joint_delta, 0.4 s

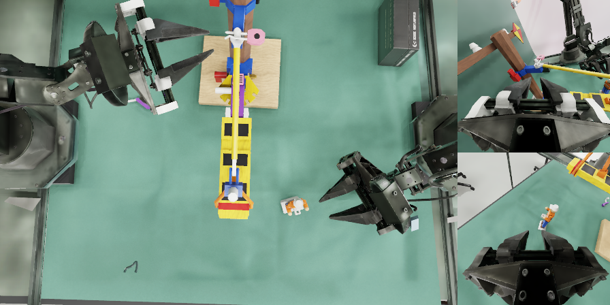R joints 24 -7 71 -3 -30 -10, -135 -170 63, -35 74 -57, 84 52 16, 33. L joints 4 -21 47 -43 -24 61, 88 62 307, 36 -93 -12, -88 -29 -39, 21. Camera -154 8 795, 17 3 -98, 1 -100 -3

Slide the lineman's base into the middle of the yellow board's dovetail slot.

R502615523586280555499 L500500500500500500501
